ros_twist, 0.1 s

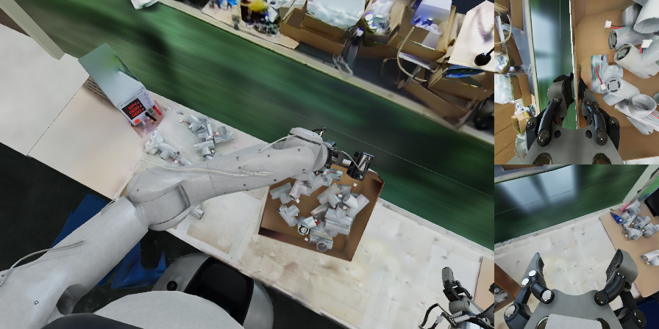R 398 -557 207, 75 -29 -59, -36 -93 1, 121. L 575 -125 198, 46 -41 -79, -88 -8 -47, 6. Camera 245 -6 916, 27 13 -95, 44 -90 0

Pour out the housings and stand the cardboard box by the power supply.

right_twist: {linear: {x: 0.000, y: 0.000, z: 0.000}, angular: {x: 0.00, y: 0.00, z: 0.00}}
right_gripper: {position: 0.121}
left_twist: {linear: {x: 0.069, y: -0.098, z: 0.155}, angular: {x: 0.09, y: -0.71, z: -0.10}}
left_gripper: {position: 0.000}
